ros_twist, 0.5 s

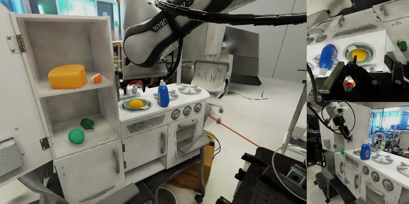R 764 106 379, 37 -22 -90, 47 88 -2, 72. Camera 273 515 606, 63 -67 -40, -73 -69 0

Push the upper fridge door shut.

twist: {linear: {x: -0.064, y: 0.099, z: 0.013}, angular: {x: 0.15, y: -0.22, z: -0.14}}
gripper: {position: 0.072}
